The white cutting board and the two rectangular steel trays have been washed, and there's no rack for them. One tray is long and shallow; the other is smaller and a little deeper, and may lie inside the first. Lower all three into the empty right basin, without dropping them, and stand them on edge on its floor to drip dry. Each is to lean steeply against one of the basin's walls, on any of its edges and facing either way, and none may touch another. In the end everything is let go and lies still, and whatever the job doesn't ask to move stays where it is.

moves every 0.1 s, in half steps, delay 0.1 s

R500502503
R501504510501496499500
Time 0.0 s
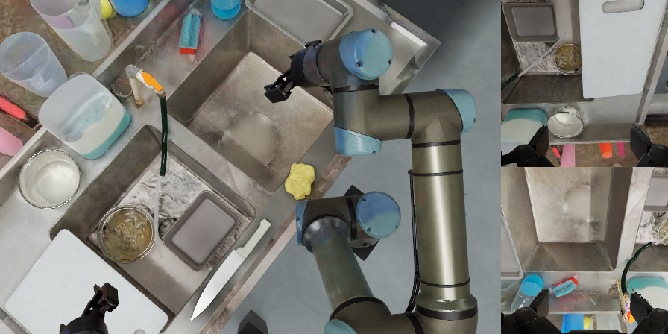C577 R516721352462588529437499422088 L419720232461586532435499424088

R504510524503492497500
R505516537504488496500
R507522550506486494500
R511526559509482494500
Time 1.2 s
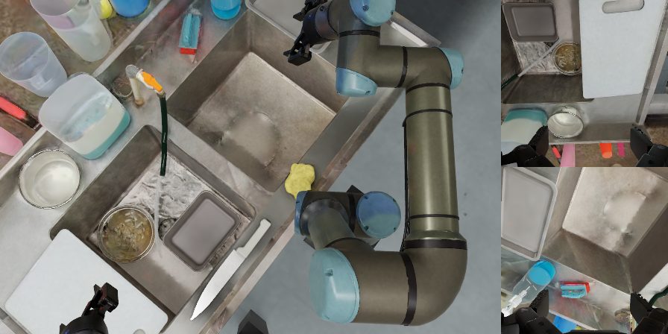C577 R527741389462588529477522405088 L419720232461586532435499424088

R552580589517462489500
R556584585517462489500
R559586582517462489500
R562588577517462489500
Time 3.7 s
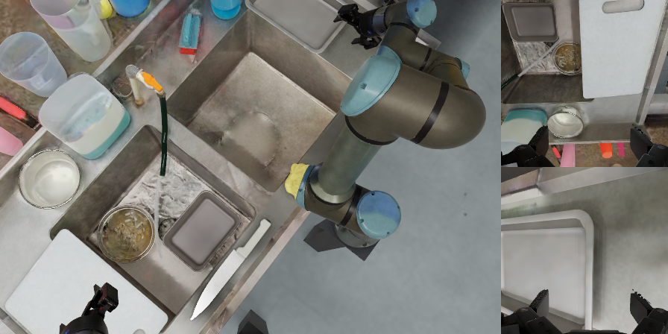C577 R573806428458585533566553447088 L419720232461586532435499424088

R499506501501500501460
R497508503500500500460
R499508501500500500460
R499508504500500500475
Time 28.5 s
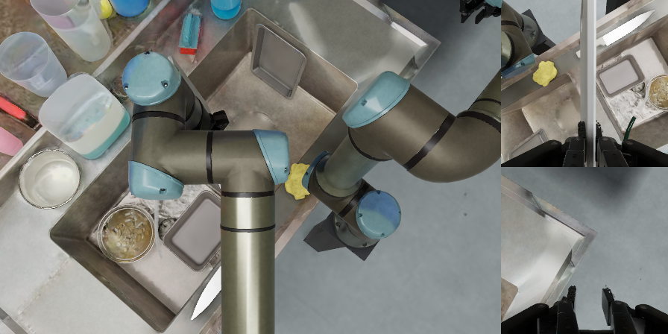C577 R643752404500600500599500485031 L479717314513599500409512461010

L519588619493466510490
L528608639496458513490
L535624646499454513490
L540628637499454513490
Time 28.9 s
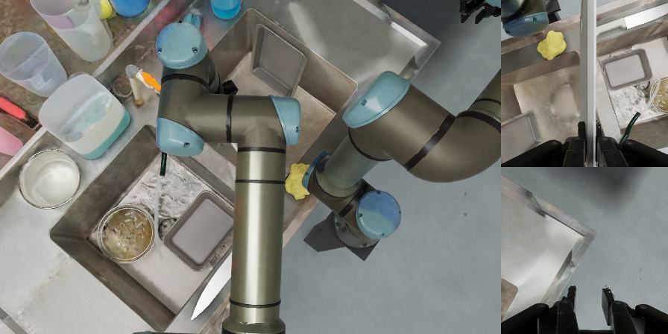C577 R643752404500600500599500485031 L484736339506600500421505438010

L539622619499458510490
L533602593499468510490
L521566558500480506490
L508528525500490503490
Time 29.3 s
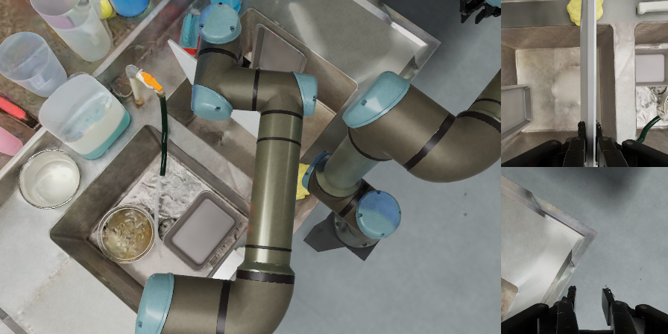C577 R643752404500600500599500485031 L490754356501600500435500424010

L501506504
hold
hold
hold
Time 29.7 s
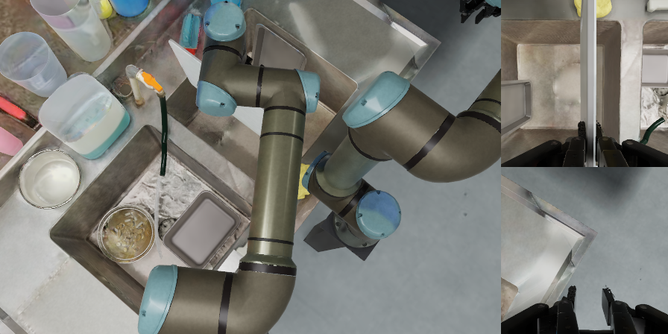C577 R643752404500600500599500485031 L490756358500600500438500422010

L499512499
L497524497
L496532496
L496532496
L494530494
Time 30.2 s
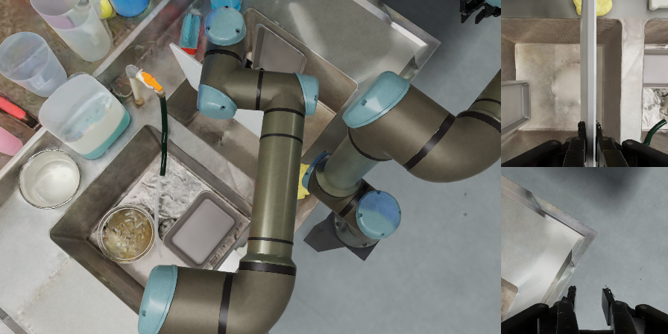C577 R643752404500600500599500485031 L490761358500600500438500422010

L496520496
L496518496
L497522497
L496530496
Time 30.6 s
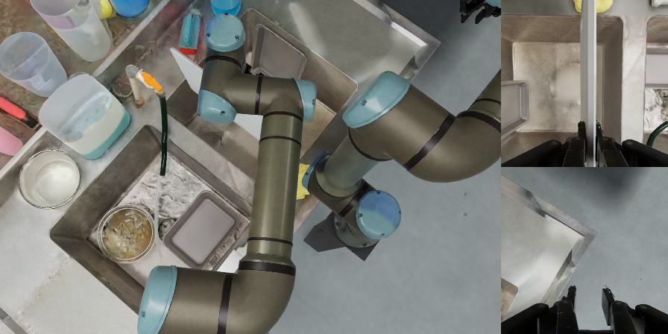C577 R643752404500600500599500485031 L490766357500600500438500422010

L496528496
L494528494
L494530494
L496530496
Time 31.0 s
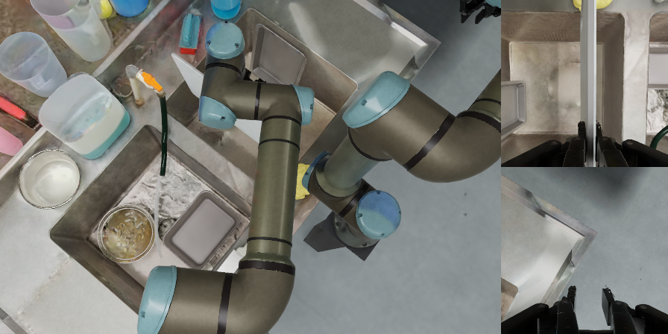C577 R643752404500600500599500485031 L489771357500600500438500422010

L496520499
L496522499
L494528497
L494534494
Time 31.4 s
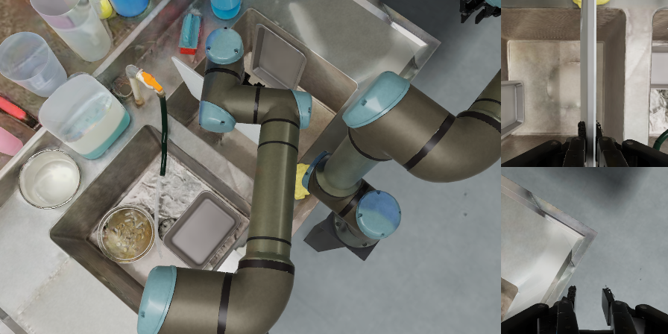C577 R643752404500600500599500485031 L489775356500600500438500422010

L494534494
L496534496
L496534496
L496532496499502501490
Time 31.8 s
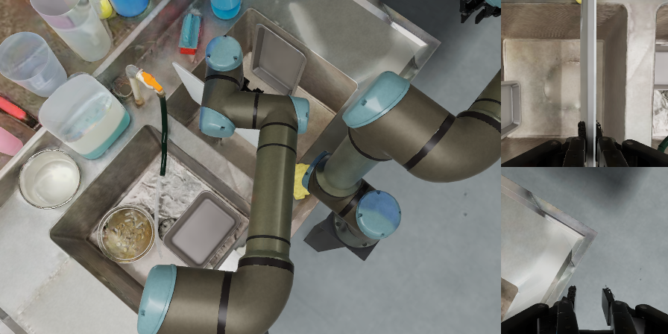C577 R643752404500600500599500485031 L488781355500600500438500422010

L496524496
L497524497
L497528497
L496534496
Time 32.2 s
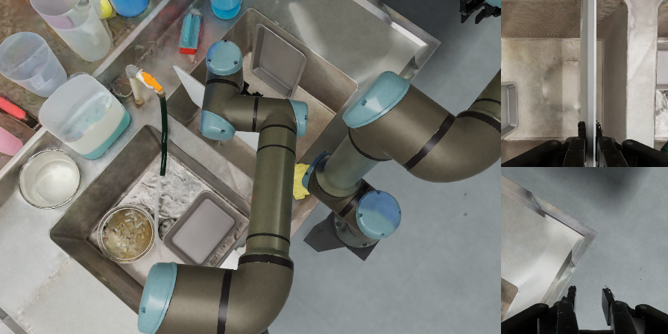C577 R643752404500600500599500485031 L488787355500600499437500422010

L496534496
L494534497
L493534496
L493534496
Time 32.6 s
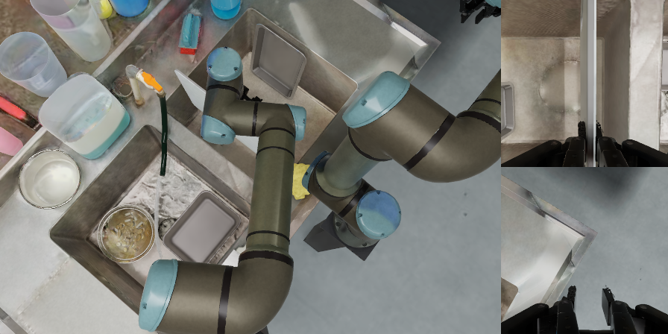C577 R643752404500600500599500485031 L488792354500600500437500422010

L496524496
L496524496
L496526496
L494534494
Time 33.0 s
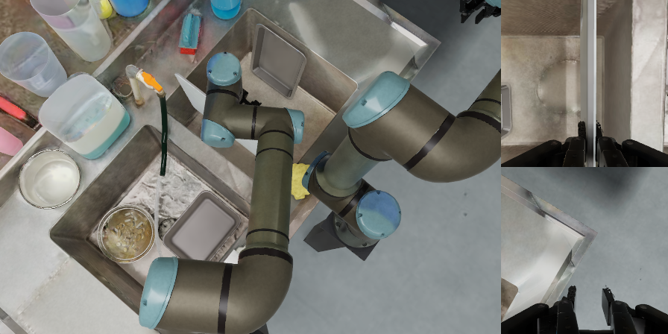C577 R643752404500600500599500485031 L487798354500600499437500422010

L494534497
L493534496
L496534496
L494534494
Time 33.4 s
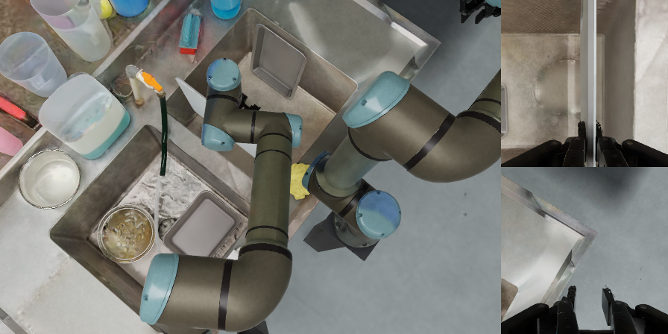C577 R643752404500600500599500485031 L487803353500600500437500422010

L496524496
L494524497
L494528497
L494534494
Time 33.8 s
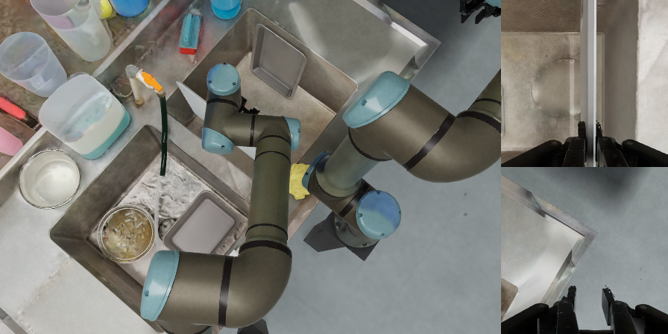C577 R643752404500600500599500485031 L486807353500600500437500422010

L494534494
L494534494
L494534494
L494534494
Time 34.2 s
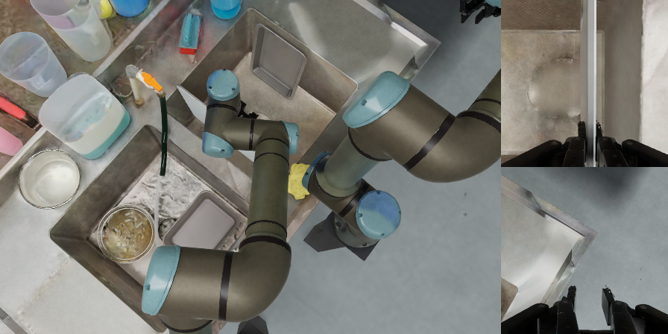C577 R643752404500600500599500485031 L486814352500600500437500422010

L494524497
L494524497
L496526496
L494534494
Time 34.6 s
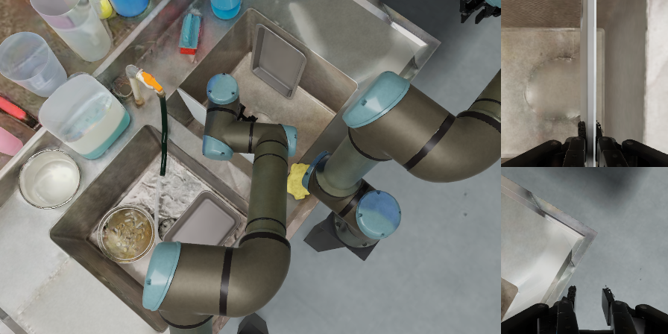C577 R643752404500600500599500485031 L485819351500600500437500422010

L494532494
L494530494
L494528494
L496526496
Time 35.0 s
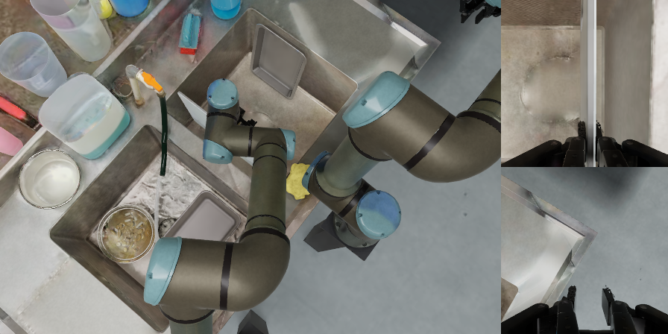C577 R643752404500600500599500485031 L485824350500600500437500422010

L494522497
L496520496
L496518496
L496518496
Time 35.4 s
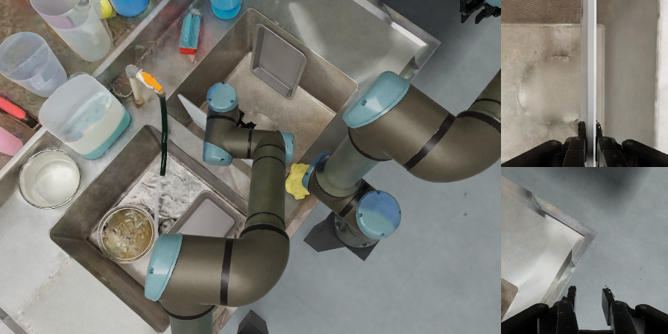C577 R643752404500600500599500485031 L484828350500600499437500422010

L496516499
L496514499
L497512497
L496512496
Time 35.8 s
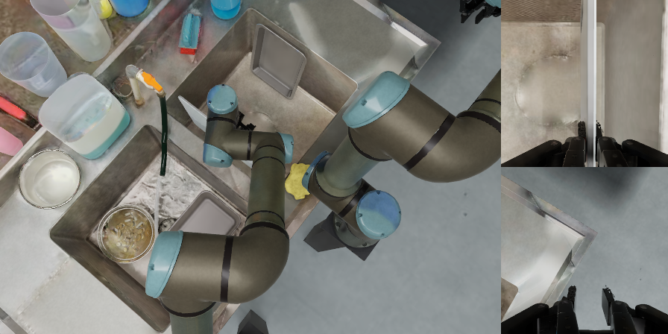C577 R643752404500600500599500485031 L484830350500600500437500422010

L496512496
L496510499
L497508497
L497508497
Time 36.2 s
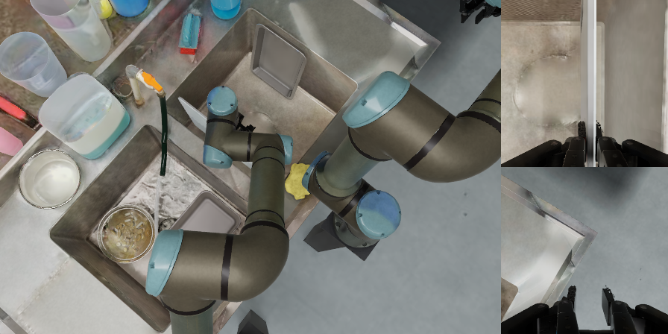C577 R643752404500600500599500485031 L484832350500600499437500422010

L497508497
L497508500
L496506499
L496506499
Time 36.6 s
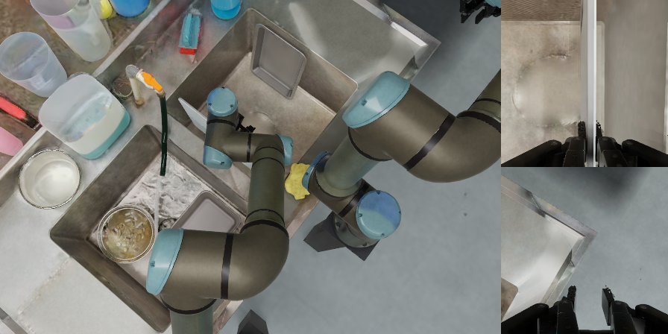C577 R643752404500600500599500485031 L484833349500600499437499422010

L497506500
L497508497
L497508497
L497506497
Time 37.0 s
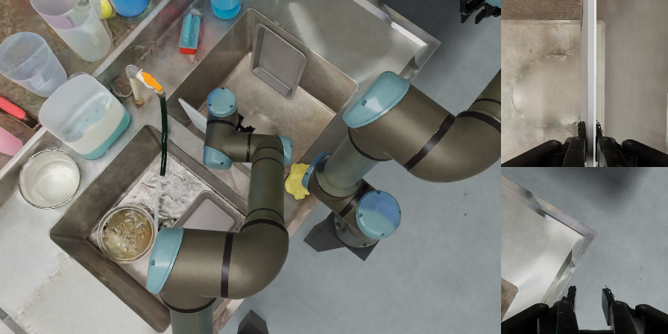C577 R643752404500600500599500485031 L484834349500600499437500422010

L497506497
L497506497
L497506497
L497504500
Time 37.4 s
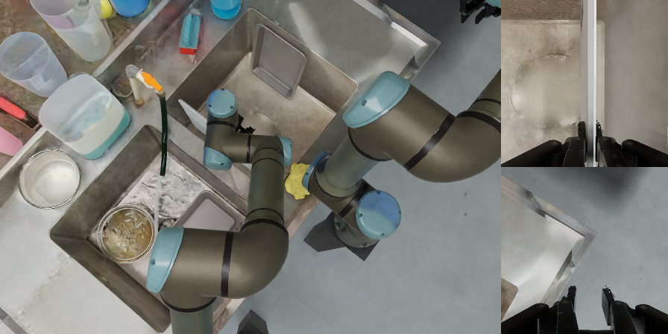C577 R643752404500600500599500485031 L484835349500600499437500422010

hold
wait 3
L500502500
L500504500
L500506500
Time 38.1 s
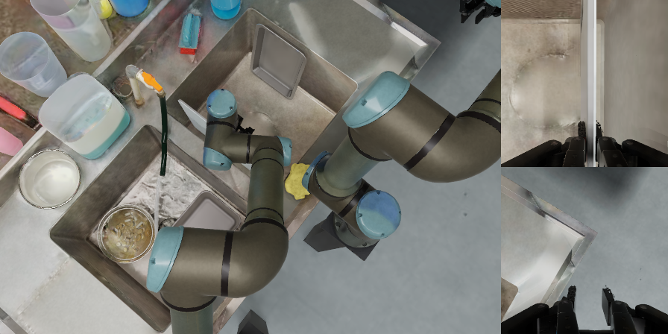C577 R643752404500600500599500485031 L483835349500600499437499422010

L500506500
L500506500
L500506500
L499506499
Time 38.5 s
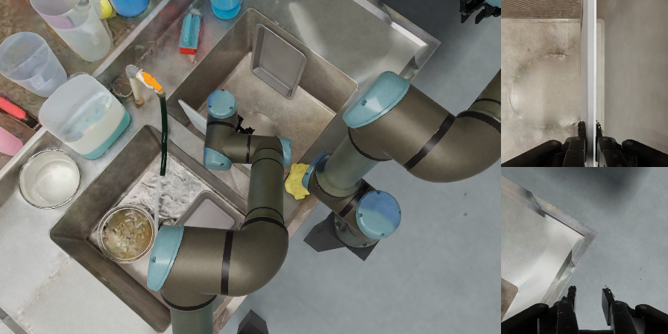C577 R643752404500600500599500485031 L483836349500600499437499422010

L499506499
L500508497
L500500500
hold
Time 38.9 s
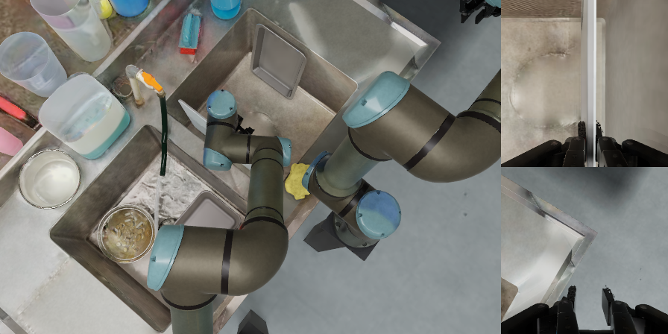C577 R643752404500600500599500485031 L483836350500600500437500422010

hold
hold
hold
L500500500500500500514
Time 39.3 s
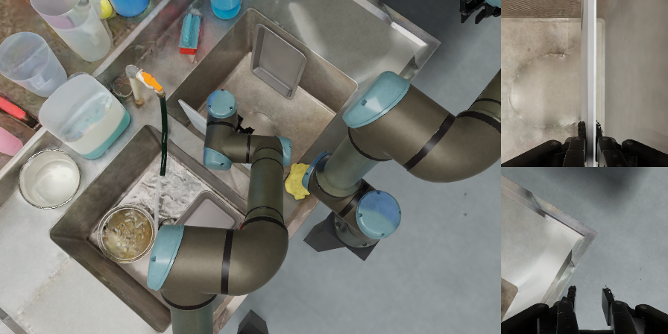C577 R643752404500600500599500485031 L483836350500600499437499422010

L500500500500500500511
L500498500499500501514
L499498499497500503507
L497494497489500508500
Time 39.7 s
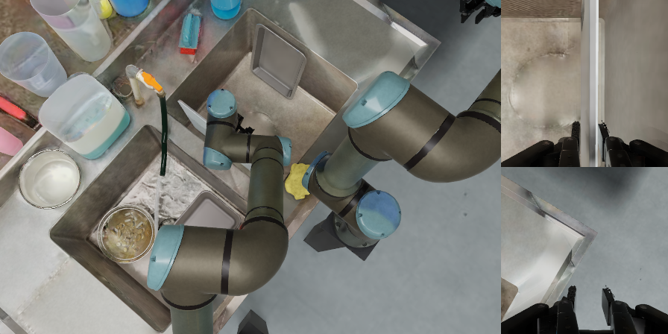C577 R643752404500600500599500485031 L483836350499600499437499422023

L497492494482500515500
L493488490473500521500
L492486486470500524500
L489482486470500524500
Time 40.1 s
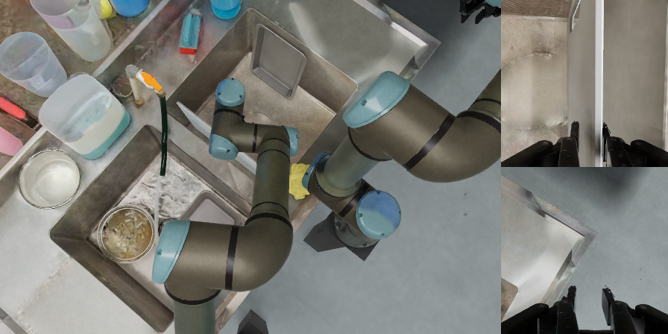C577 R643752404500600500599500485031 L482834348488598484438480424024

L489480486472500525500
L489476486476500521500
L493474487480500517500
L496470493489500508500
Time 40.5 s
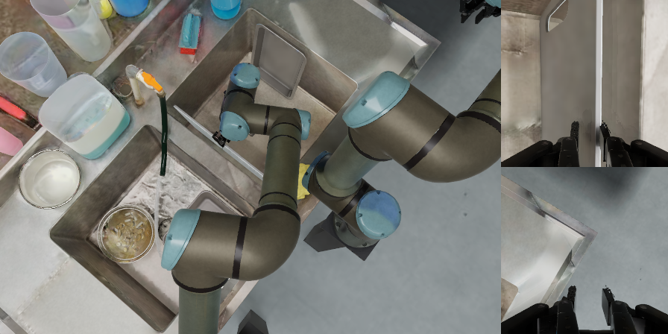C577 R643752404500600500599500485031 L480830346476592470442461428024

L500468497
L504448504504500496500
L508426511511500492500
L501428496513500487500
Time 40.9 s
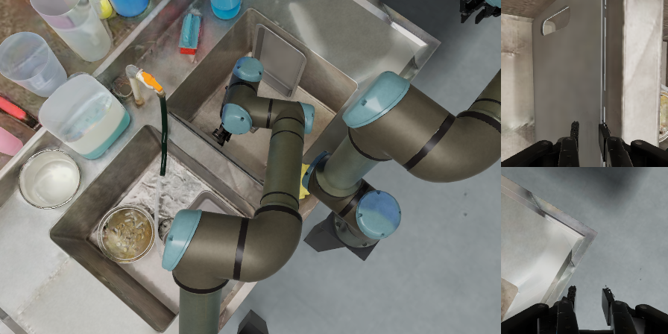C577 R643752404500600500599500485031 L480821346475592469442461428024

L493444476511500486500
L482442453514500480500
L479430445517500477500
L475420435520500475506
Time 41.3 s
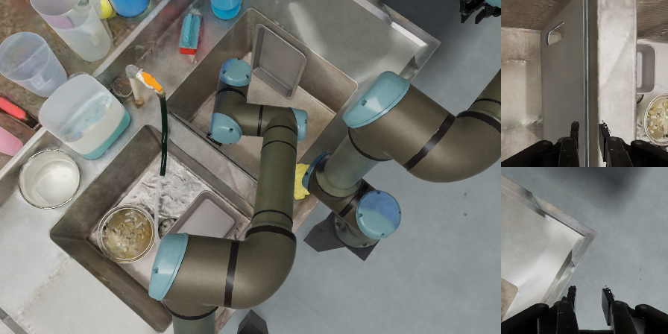C577 R643752404500600500599500485031 L478810339486597478439474425024

L476420436520500475506
L476420436521500473507
L478422438520500475500
L480434446517500477500
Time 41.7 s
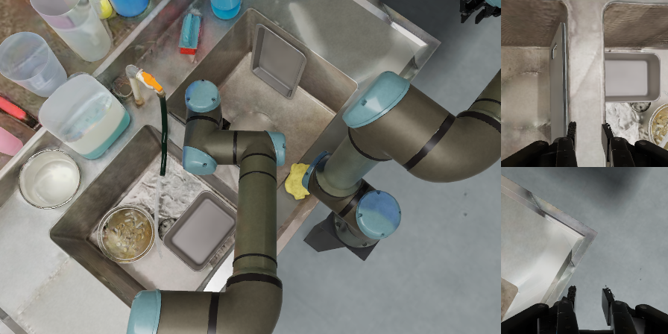C577 R643752404500600500599500485031 L473796327503600491436495423030

L483446457513500482500
L490470479507500490500
L496486490
hold
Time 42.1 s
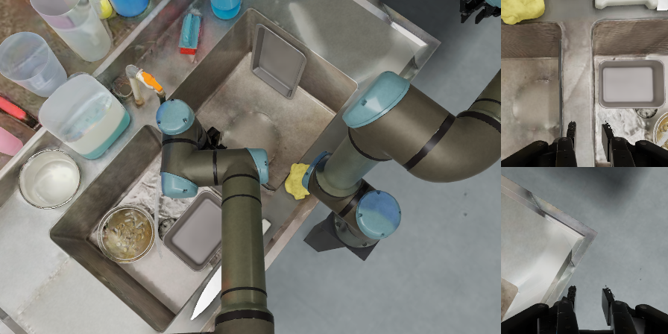C577 R643752404500600500599500485031 L471789322511599496436504423031

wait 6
L493514499
L468554493500502497500
L432610483499502493500
L401662463497500489500
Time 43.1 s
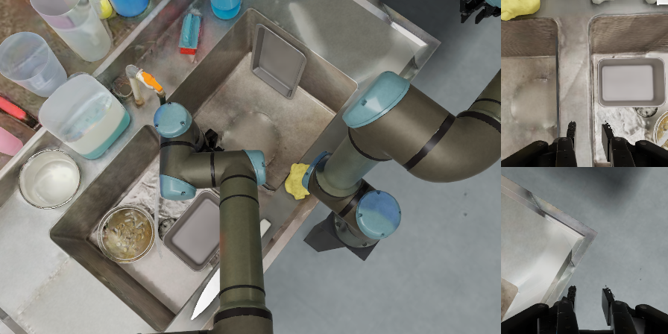C577 R643752404500600500599500485031 L466798321512599496435505424031

L383696436500500486500
L373718403501500484500
L378724371504500482500
L396714347506500483500
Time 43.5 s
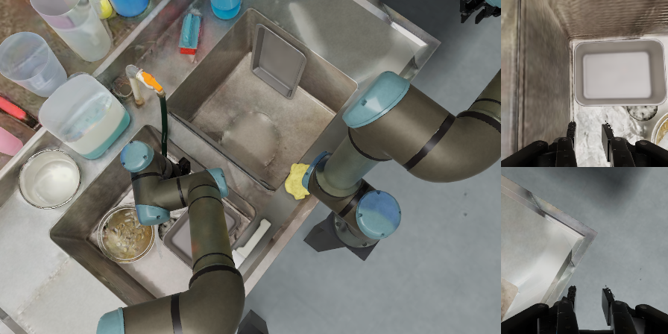C577 R643752404500600500599500485031 L444836305522598497436512424031

L420694331509500483500
L447664333509498486500
L468630349509498489500
L486592381507498490500
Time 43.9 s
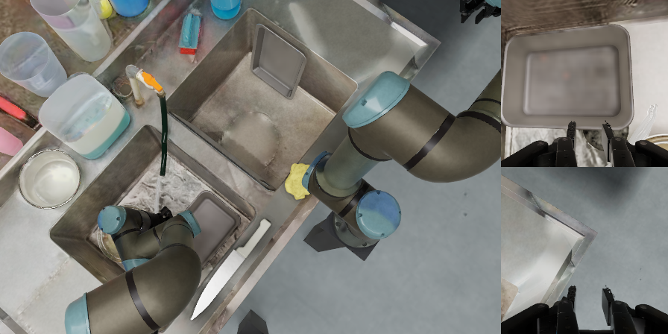C577 R643752404500600500599500485031 L432867275530595503438522424031

L496556425506500494500
L500524466
L500506492
hold
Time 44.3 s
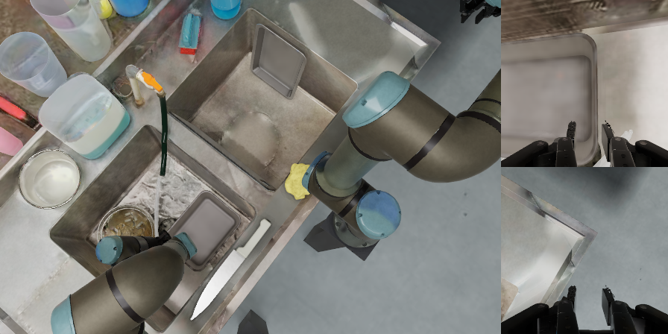C577 R643752404500600500599500485031 L431874266533594505439525425031

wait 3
L506512500
L510524499
L513532499499498499500
L513532499
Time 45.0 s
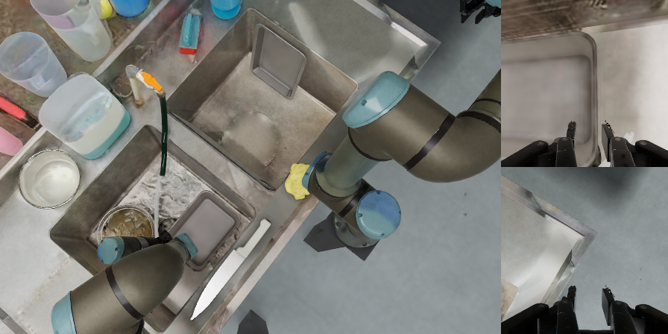C577 R643752404500600500599500485031 L432877265533594505439525425031

L513530501
L513528501
L510522501
L507520501
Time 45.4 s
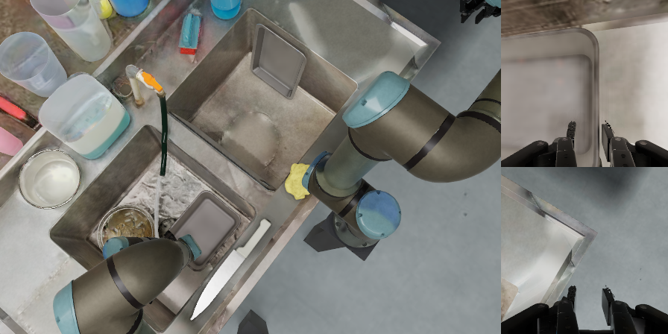C577 R643752404500600500599500485031 L434882265533594505440525424031

L504514501
L504510501
L503504500500500500469
L501502501500500500469
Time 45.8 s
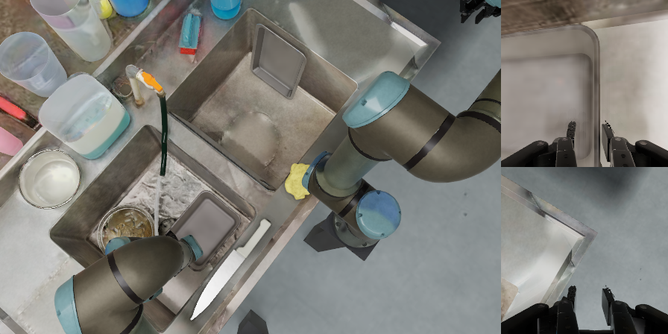C577 R643752404500600500599500485031 L435884265533594505440525424031

L501500501500500500470
L501500501500500500483
L503500500500500500495
L501500499500500500495
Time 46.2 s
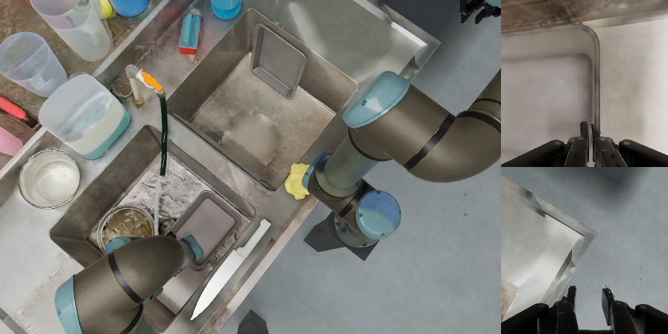C577 R643752404500600500599500485031 L435884266533594505440525424005

L500500500500500500495
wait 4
L500478500
L499456499
L496420499499498501495
L492402497500496503495
L487386496499492504495
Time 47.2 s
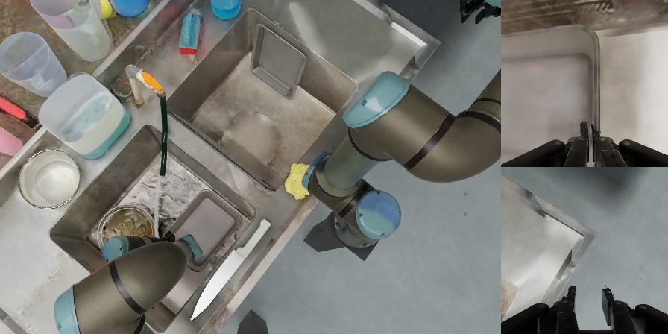C577 R643752404500600500599500485031 L435872265533594504440524424005

L483384494499490504495
L482380493497490506495
L482380493497490506495
L484380493497490506495
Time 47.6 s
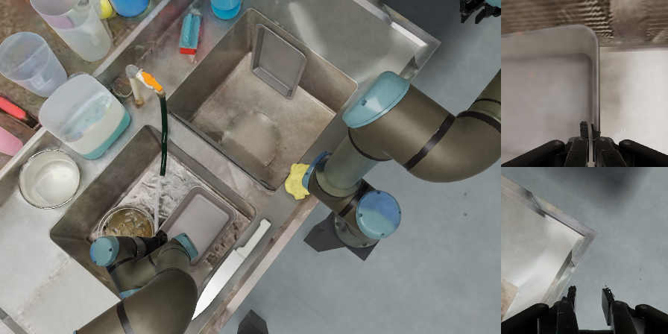C577 R643752404500600500599500485031 L432851264530595505444521420005

L484380493496490504495
L482380493499490504495
L480380494499490504495
L482380493497490506495
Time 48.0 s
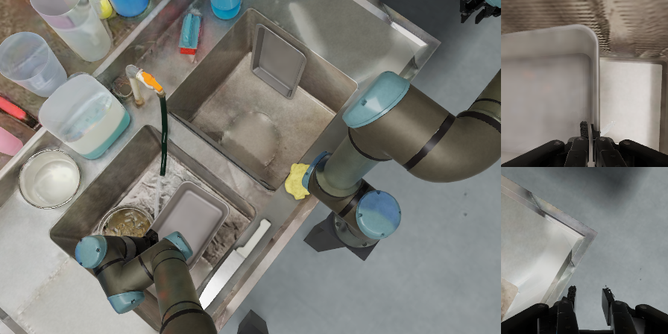C577 R643752404500600500599500485031 L430832262528596504448519416005

L483378494497492506495
L482380493497492506495
L482384493499492504495
L486406494499492504495
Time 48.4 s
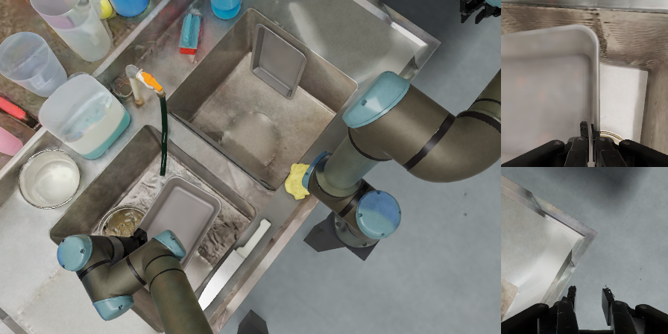C577 R643752404500600500599500485031 L426808261524597504453515413005

L490424496499494504495
L493460499
L494480500
hold
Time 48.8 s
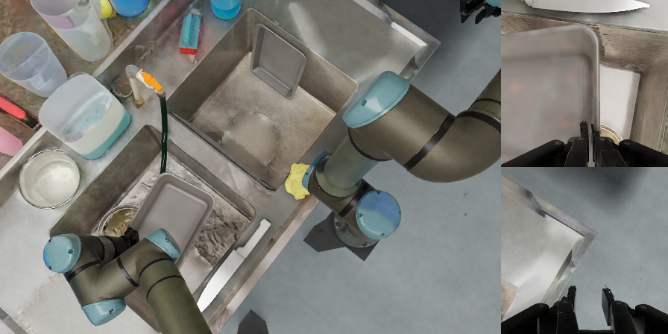C577 R643752404500600500599500485031 L425798260523597503455514412005

hold
L503496508499498499495
L517486531497494494495
L536474565490490487495
L560460598485486482495
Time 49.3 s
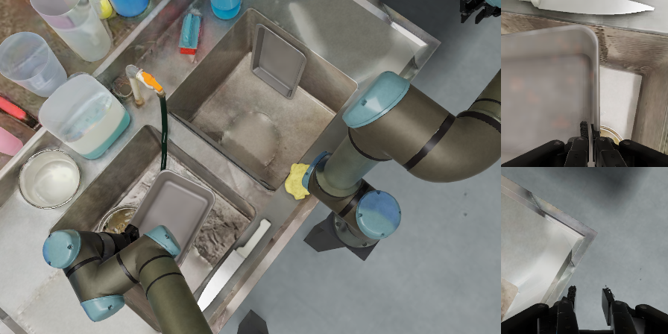C577 R643752404500600500599500485031 L427797264525597502457513410005

L583448621479482479495
L607438631472478477495
L628430635466478477495
L645424632459476479495
